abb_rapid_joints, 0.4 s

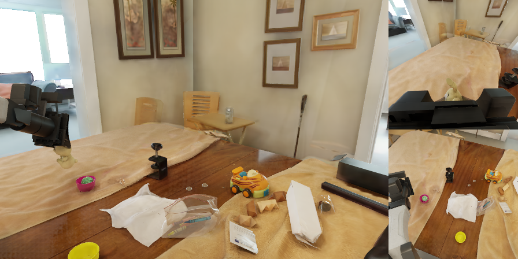R joints 48 116 90 -1 5 2, 397 424 144, 65 61 -45, 68 -73 0, 40. Camera 202 -449 424, 63 72 -28, 75 -66 0
MoveAbsJ [48.2,116.2,90.5,-1.0,4.7,2.4], vmax, fine, tool0;
g_MoveTo 39.7;

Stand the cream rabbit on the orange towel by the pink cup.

MoveAbsJ [50.9,118.4,87.2,3.8,0.0,-0.2], vmax, fine, tool0;
g_MoveTo 28.4;
